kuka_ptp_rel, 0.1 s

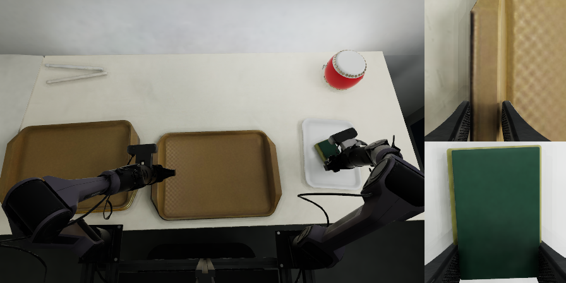R joints -44 111 -51 27 32 -82, 289 -459 32, 22 10 -97, 40 -92 0, 56. L joints -43 91 -27 38 16 -80, 220 165 39, 33 -7 -94, 8 -99 10, 27. Camera -12 -13 942, 36 -1 -93, 3 -100 2

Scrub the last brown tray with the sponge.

R: PTP_REL {A1 0.00, A2 -1.54, A3 -0.43, A4 -1.16, A5 1.78, A6 1.48}
R: GRIP(15.1)
L: PTP_REL {A1 -0.02, A2 0.00, A3 0.01, A4 0.10, A5 -0.01, A6 -0.12}
L: GRIP(0.0)
